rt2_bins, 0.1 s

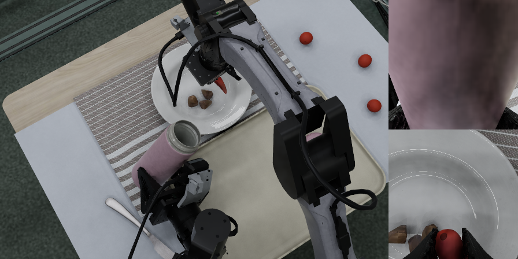R 499 -275 68, 20 -4 -98, 9 -99 6, 22. L 368 -79 80, 99 0 -15, -8 -84 -53, 65. Camera 116 -6 956, 30 -19 -93, -52 -85 0

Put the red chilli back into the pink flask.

0 128 128 128 128 128 128 201 128 128 128 128 128 128 191
